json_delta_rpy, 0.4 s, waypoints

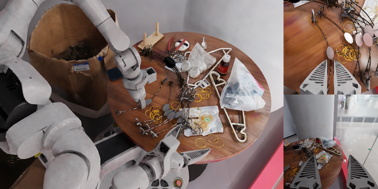R 369 -265 212, 93 -1 -36, 0 -100 2, 119. L 419 59 23, 15 -3 -99, -22 -98 0, 21. Camera -78 -486 1104, 40 44 -80, 73 -68 0

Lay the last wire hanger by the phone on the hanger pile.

{"left": {"position": {"x": 0.4, "y": -2.0, "z": -4.4}, "rotation": {"roll": -0.3, "pitch": 0.0, "yaw": -0.2}, "grip": 0.18}}
